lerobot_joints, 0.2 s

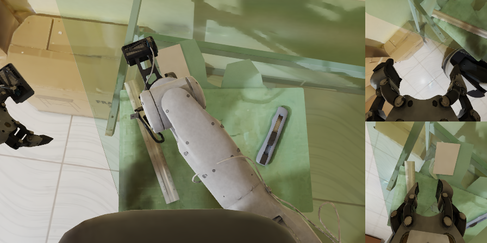R joints -53 -98 52 -69 -83 15 72, 486 47 57, 39 16 -91, 40 -91 2, 45. L joints 87 -41 -89 -104 40 -37 -55, 400 305 134, 40 -44 -81, -74 -67 0, 120. Camera 184 -10 1047, 22 0 -97, 2 -100 0
{"right_j1.pos": -52.8, "right_j2.pos": -98.1, "right_j3.pos": 51.8, "right_j4.pos": -68.7, "right_j5.pos": -82.6, "right_j6.pos": 15.5, "right_j7.pos": 72.3, "right_grip.pos": 37, "left_j1.pos": 87.4, "left_j2.pos": -41.4, "left_j3.pos": -88.7, "left_j4.pos": -104.3, "left_j5.pos": 39.6, "left_j6.pos": -37.4, "left_j7.pos": -55.4, "left_grip.pos": 99}

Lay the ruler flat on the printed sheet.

{"right_j1.pos": -58.9, "right_j2.pos": -97.5, "right_j3.pos": 47.8, "right_j4.pos": -76.9, "right_j5.pos": -85.4, "right_j6.pos": 18.9, "right_j7.pos": 77.4, "right_grip.pos": 37, "left_j1.pos": 87.4, "left_j2.pos": -41.4, "left_j3.pos": -88.7, "left_j4.pos": -104.3, "left_j5.pos": 39.6, "left_j6.pos": -37.4, "left_j7.pos": -55.4, "left_grip.pos": 100}
